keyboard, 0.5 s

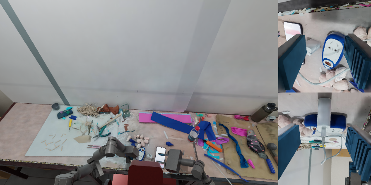R 149 1117 352, -76 57 31, -37 1 -93, 48. L -33 1060 331, 42 91 -6, -89 42 15, 40. Camera 1205, 0 74 67, 100 0 0

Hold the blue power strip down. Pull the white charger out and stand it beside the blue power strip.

esc
